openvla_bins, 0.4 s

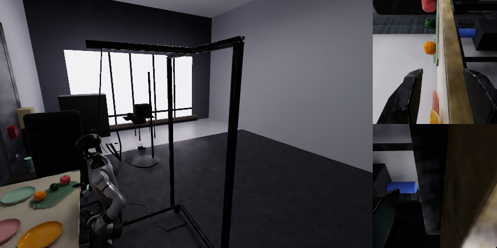R -878 529 1445, -95 8 -30, 0 -97 -26, 82. L -632 565 1150, -79 -16 60, 0 96 26, 40. Camera 850, 0 -97 -26

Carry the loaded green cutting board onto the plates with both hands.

145 123 147 127 128 128 255 128 128 128 128 128 128 121
